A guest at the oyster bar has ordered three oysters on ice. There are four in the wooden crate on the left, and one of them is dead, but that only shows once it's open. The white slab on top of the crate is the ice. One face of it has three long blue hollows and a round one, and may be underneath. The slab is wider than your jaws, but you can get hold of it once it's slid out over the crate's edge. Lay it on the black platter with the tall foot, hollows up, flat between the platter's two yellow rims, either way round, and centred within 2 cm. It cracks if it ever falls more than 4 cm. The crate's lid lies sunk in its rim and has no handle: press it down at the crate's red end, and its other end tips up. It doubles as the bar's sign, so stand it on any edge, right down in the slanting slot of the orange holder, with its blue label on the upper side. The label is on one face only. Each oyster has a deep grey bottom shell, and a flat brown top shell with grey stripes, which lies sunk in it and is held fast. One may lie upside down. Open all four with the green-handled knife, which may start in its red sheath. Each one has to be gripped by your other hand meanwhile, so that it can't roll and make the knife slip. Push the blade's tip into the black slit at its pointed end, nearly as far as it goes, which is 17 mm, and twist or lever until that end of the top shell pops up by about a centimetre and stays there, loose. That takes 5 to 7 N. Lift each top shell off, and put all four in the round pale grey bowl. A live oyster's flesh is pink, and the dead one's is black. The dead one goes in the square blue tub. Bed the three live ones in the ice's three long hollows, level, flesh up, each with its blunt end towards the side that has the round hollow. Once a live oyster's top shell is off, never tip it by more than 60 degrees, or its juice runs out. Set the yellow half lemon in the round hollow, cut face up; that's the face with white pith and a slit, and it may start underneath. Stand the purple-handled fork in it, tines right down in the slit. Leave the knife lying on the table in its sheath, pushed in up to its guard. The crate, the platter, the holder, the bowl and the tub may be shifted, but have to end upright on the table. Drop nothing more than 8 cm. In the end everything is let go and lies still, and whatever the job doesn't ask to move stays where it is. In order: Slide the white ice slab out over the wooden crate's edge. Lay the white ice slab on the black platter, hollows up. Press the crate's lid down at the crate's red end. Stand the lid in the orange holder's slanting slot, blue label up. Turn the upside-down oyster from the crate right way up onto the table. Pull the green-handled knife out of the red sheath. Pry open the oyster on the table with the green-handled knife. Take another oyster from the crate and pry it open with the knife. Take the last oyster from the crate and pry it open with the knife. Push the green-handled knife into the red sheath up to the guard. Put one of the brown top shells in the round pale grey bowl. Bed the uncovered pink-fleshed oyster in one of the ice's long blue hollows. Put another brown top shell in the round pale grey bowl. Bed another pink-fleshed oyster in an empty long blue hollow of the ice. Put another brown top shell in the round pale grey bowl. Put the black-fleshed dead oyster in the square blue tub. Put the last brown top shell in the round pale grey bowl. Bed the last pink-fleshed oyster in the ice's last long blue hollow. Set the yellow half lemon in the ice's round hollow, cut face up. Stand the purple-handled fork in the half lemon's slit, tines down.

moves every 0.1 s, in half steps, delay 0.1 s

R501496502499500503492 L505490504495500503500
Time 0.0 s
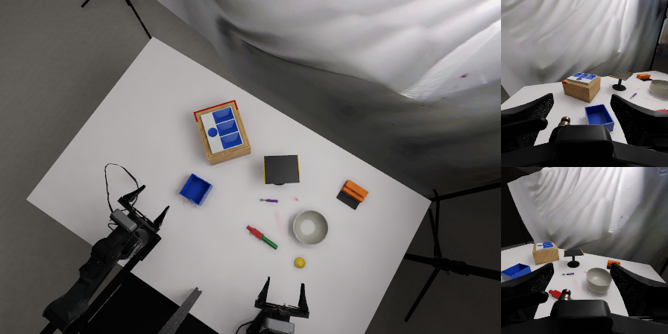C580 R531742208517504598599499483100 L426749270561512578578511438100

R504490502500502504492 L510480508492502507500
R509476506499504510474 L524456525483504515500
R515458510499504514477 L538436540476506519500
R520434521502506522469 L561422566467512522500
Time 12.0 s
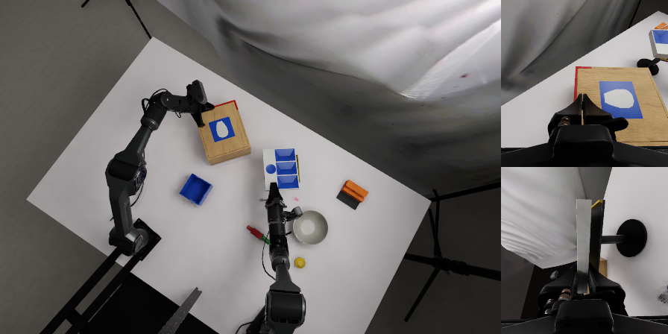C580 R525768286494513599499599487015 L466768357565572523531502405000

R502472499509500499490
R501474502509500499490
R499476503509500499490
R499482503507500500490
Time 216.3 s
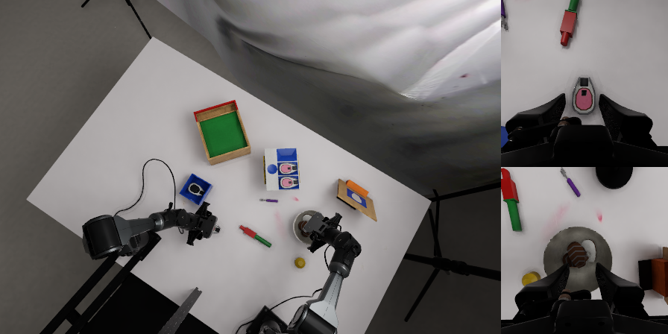C580 R564785245479596518565500576046 L464798246543589486465502406058

R501492495 L500508496
R501496497 L497506495
L497506495
L498504497
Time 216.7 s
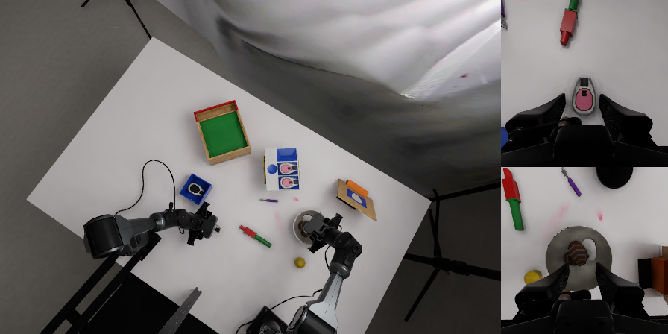C580 R564784245479596517565501576046 L464798246542589486465502406058

L498504497
L499502498497500499460
L499500498497500499460
L499500498499500498460
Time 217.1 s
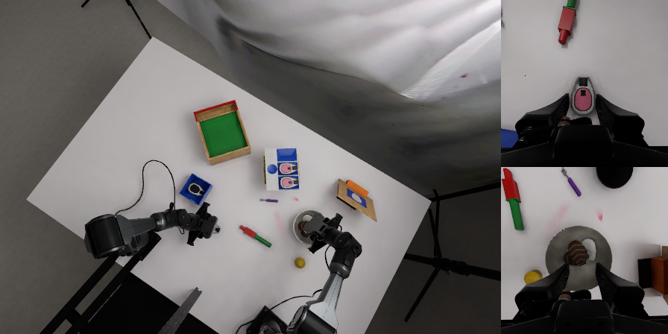C580 R564784245479596517565501576046 L464799245542590486464502407042

L501500497497500499460
L501500497497500499460
L499500498498500501460
hold
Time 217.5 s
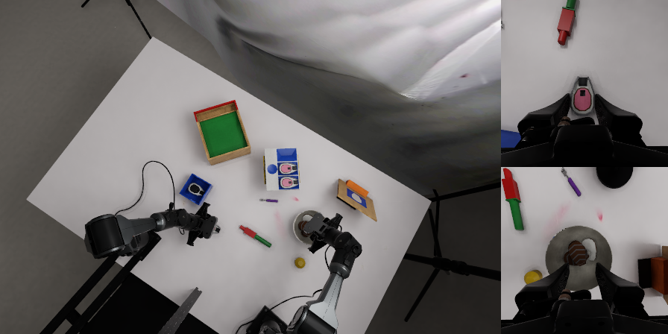C580 R564784245479596517565501576046 L464799245542589485464501407042

hold
hold
hold
R501490495499508498505 L500492500
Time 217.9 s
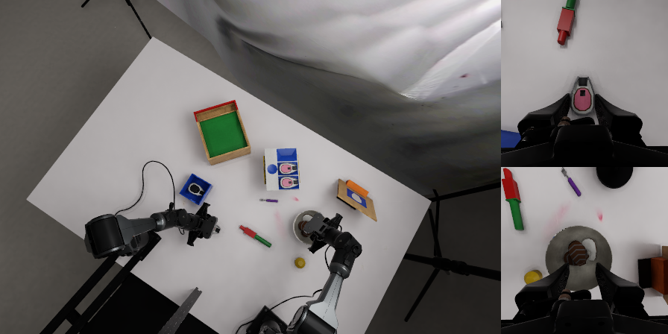C580 R564784245479596517565501576046 L464799245542589485464501407042

R502480492498514497505 L500486500
R501474474499536494509 L501470502
R497474457498556492507 L503454505
R491490435498582489506 L514434512504498495490
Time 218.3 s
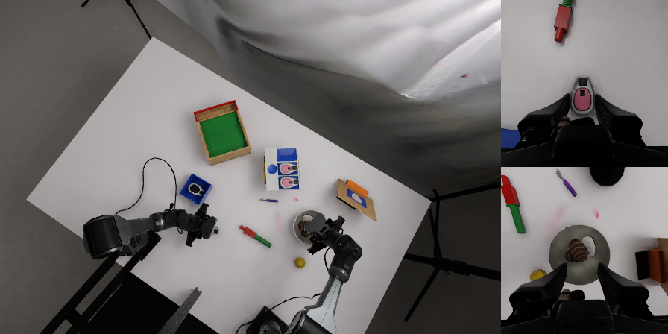C580 R564779241484597519577500564057 L462797244539590483464498407042

R490502426502598487500 L522424522505496492490
R480520416510606489500 L544418541504492491490
R473530413516608492500 L560416557503490489490
R465544416527602498500 L585414582503486486490
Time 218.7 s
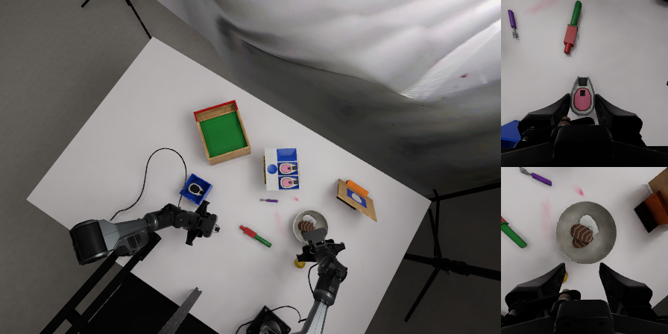C580 R561780229501597522598495519059 L466788247541590484465499406042

R463552420533596501500 L601414598504482484490
R463558436533576504500 L614426611501480483490
R464558449531562505500 L619438615500480481490
R473546472525538503500 L623444617500480481490
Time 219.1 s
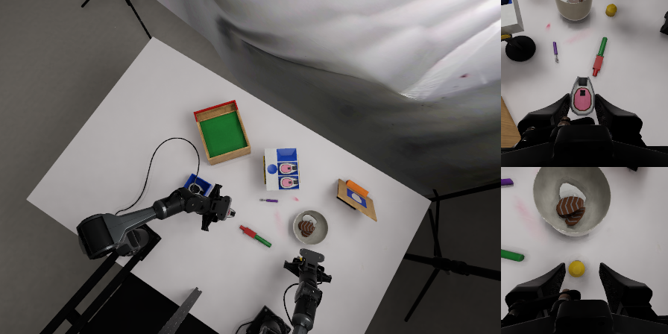C580 R554790214516594531593497463059 L484775264549586489475501403042

R480534486521524504500 L625444618500478481490
R488516500513508502500 L625440618500478481490
R493508504507502500500 L624440619500478481490
R495506503 L621440619500478481490
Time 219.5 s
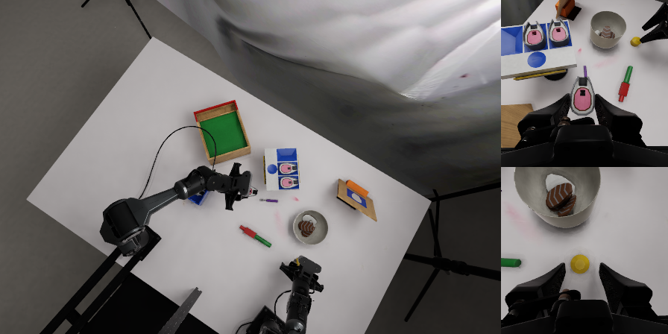C580 R553794212519591537588501453059 L502770280556582492485501401042

R494506501 L620440617500478481490
R493506500 L616448614500478481490
R493506500 L610458609501480483490
R496506500 L591476592502482485490
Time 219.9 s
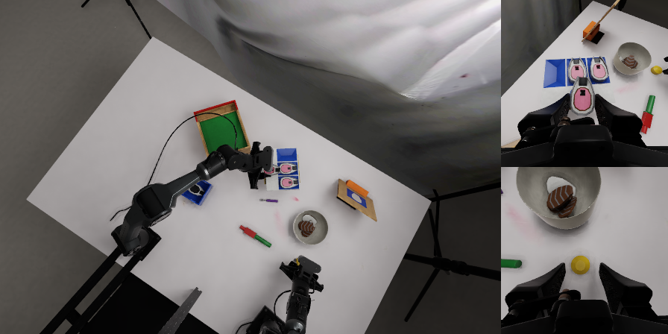C580 R552794213519591537588501453059 L522764299563578498496501400042

R497504499 L574488577501486486490
R497504499 L550492552502490487490
L533490536501492490490
L519482519505494492490
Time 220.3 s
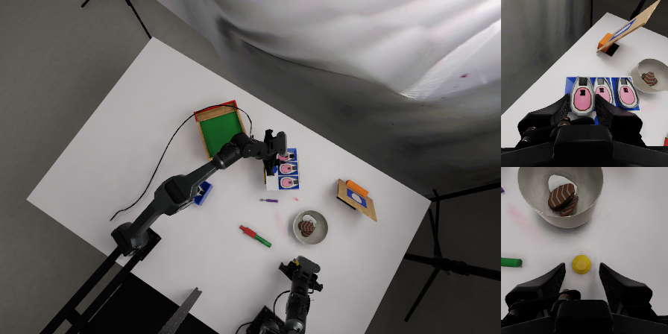C580 R552794213519591538589501454059 L534767310566575502503500400042

L510474513505496492490
L508470509505498492490
L509468506504500491490
L508468505504500491490
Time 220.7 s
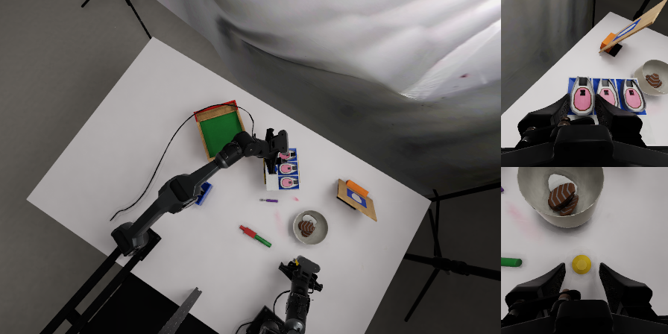C580 R552794213518591538589501454059 L535768311566575502504500400042

L506470506505498492490
L507472508505498492490
L506474506505498492490
L505478504503498493490
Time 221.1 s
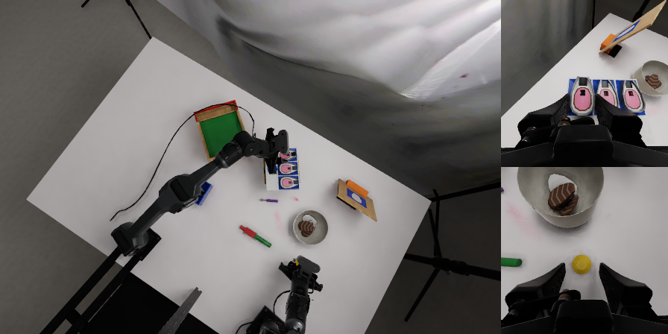C580 R552794213518591538589501454059 L535767312566575503504500400042

L504486502
hold
hold
L499508498
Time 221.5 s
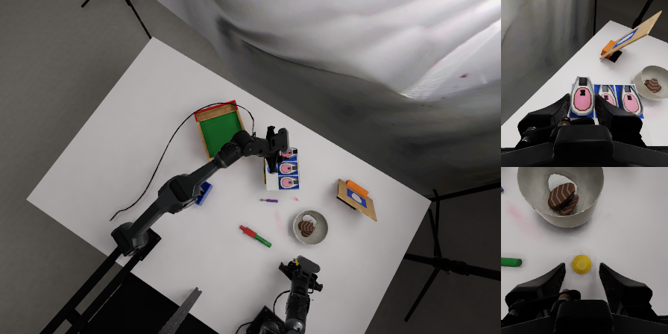C580 R552794213518591538589501454059 L536763312569572505505502400042

L498510497
L498510497
L499508498
L499506498
L500504500
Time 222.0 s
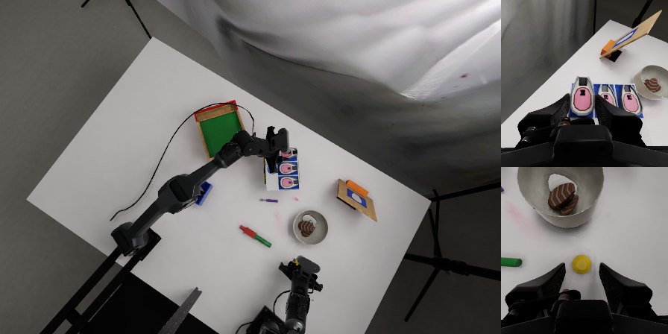C580 R552794213518591538589501454059 L536764312568573505505502400042

hold
hold
hold
hold
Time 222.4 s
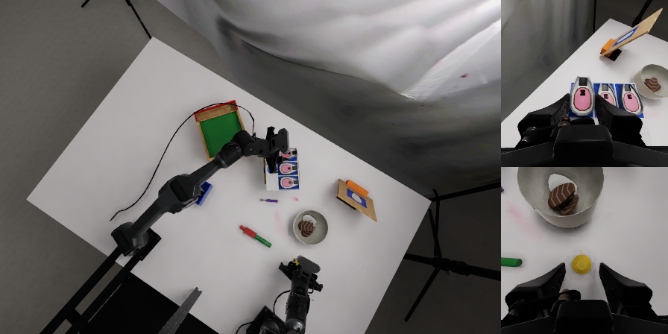C580 R552794213518591538589501454059 L536765312568573504505501400042

hold
hold
hold
hold
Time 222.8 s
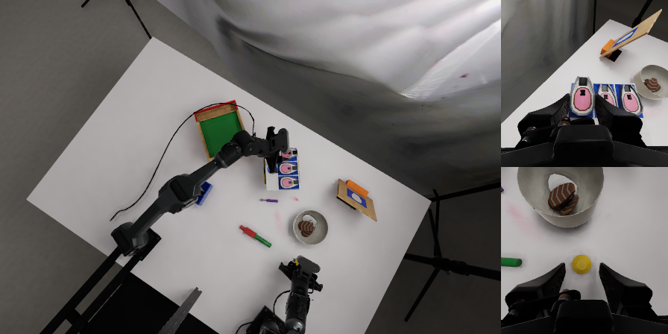C580 R552794213518591538589501454059 L536764312568573504505501400042

hold
R501502502 L498502501500500500506
R501504502 L498504501
R500508504 L498506501
R500510504 L499504503
R500514504 L501504502
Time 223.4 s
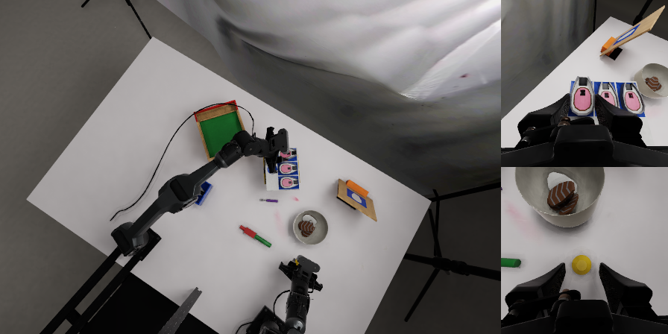C580 R552795213518591537589501454059 L535766312567574504505500400042

R500516504501498502500 L502504503
R502520503 L504508502504500495500
R504524502 L504508502504500495500
R507520503502502499500 L503504501504500495500
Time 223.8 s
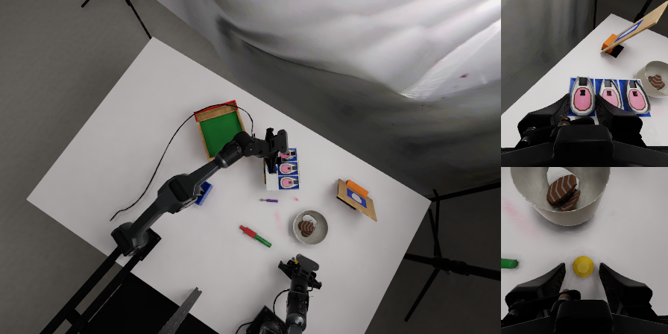C580 R551798214517591538589502455059 L535769312567574504505500400042

R507518503 L503502501
R504510502
R505506501500504496500
R503502501
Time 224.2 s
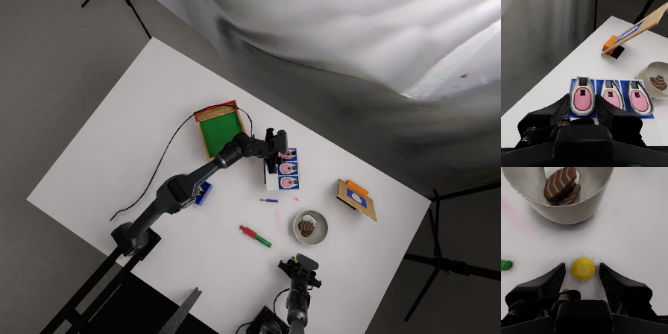C580 R552801214517591538589503455059 L535770313568573504506501400042

hold
hold
hold
hold
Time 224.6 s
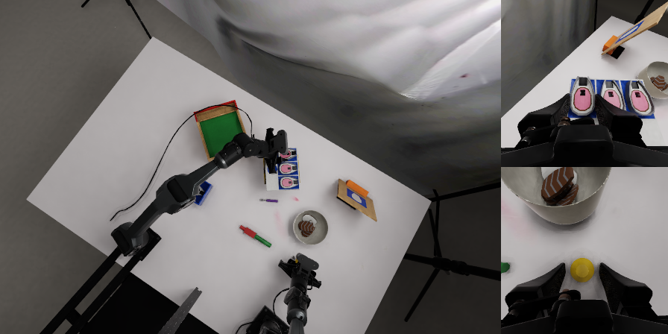C580 R552801214518591538589502454059 L535770313569573505506501400042

hold
R500500500500500500495
R500500500500500500495
R500500500500500500492
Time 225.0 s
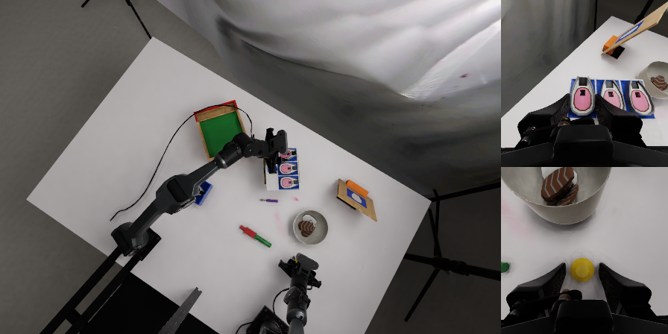C580 R552801214518591538589501454055 L535770313569573505506501400042

R500500500500500500492
R500500500500500500492
R500500500500500500492
R500500500500500500492
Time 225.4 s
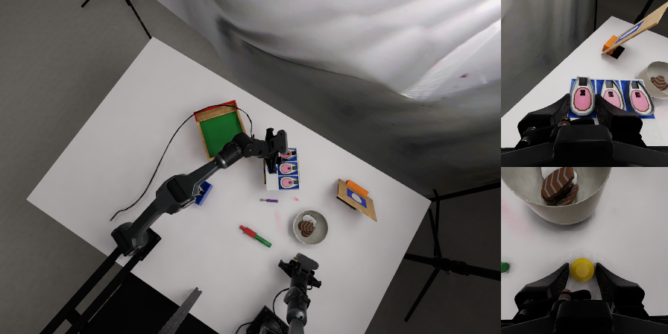C580 R552801214518591538589501454043 L535770313569573505506501400042

R500500500500500500492
R500500500500500500492
R500500500500500500495
R500500500500500500495
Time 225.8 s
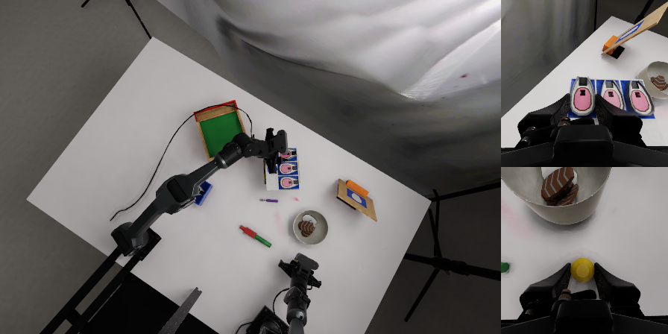C580 R552801214518591538589501454039 L535770313569573505506501400042

R500500500500500500506
hold
hold
hold
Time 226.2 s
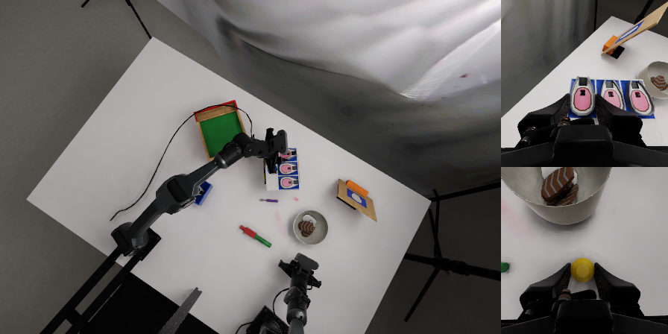C580 R552801214518591538589501454039 L535770313569573505506501400042

L499500498500500500514
L499500498500500500509
hold
L503494501
